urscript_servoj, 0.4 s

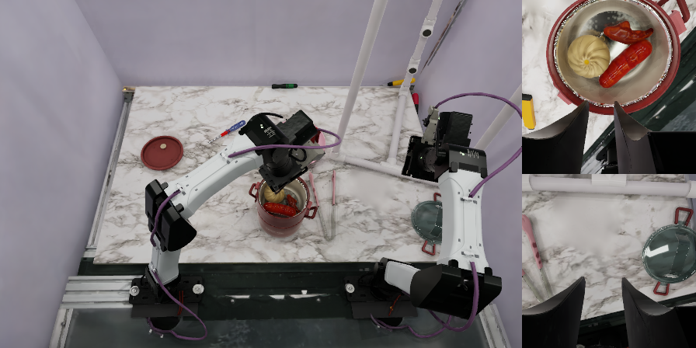R joints -15 68 74 -61 0 0, 259 -370 222, 54 -14 -83, -25 -97 1, 39. L joints -55 110 117 -81 1 5, 222 -2 214, 15 -25 -96, -86 -51 0, 26. Camera -169 51 972, 49 -2 -87, -1 -100 1
servoj([-0.2649, 1.1815, 1.2834, -1.0721, 0.0004, -0.0007]) # right
rq_move(139) # right
servoj([-0.9534, 1.9275, 2.0474, -1.4167, 0.0249, 0.0925]) # left
rq_move(179) # left

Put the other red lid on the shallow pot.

rq_move(142) # right
servoj([-0.5735, 1.8519, 1.8480, -1.2884, 0.0150, 0.0976]) # left
rq_move(160) # left
